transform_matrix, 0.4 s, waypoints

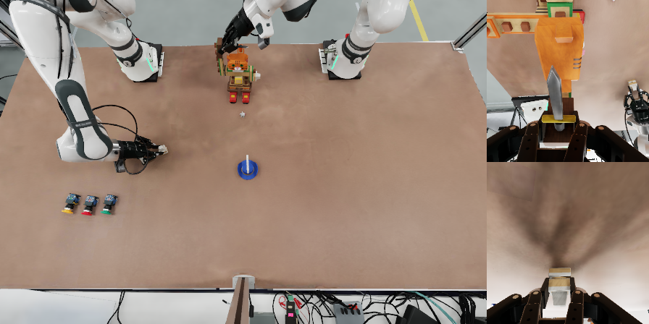R 445 -372 20, -28 67 -69, -92 -39 -1, 31. L 123 -72 277, 0 -67 -74, 100 -3 3, 39. Camera 826 28 928, -33 -2 -94, 0 100 -2
right matrix: 0.276 -0.920 -0.280 0.445 -0.630 -0.393 0.670 -0.372 -0.726 -0.009 -0.687 0.020; gripper: 0.031
left matrix: 0.048 0.999 0.001 0.123 0.742 -0.035 -0.669 -0.072 -0.668 0.032 -0.743 0.277; gripper: 0.039

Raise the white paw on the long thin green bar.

right matrix: 0.272 -0.920 -0.284 0.445 -0.630 -0.393 0.670 -0.373 -0.728 -0.003 -0.686 0.080; gripper: 0.000
left matrix: 0.047 0.999 0.001 0.123 0.746 -0.034 -0.665 -0.071 -0.665 0.032 -0.747 0.274; gripper: 0.000
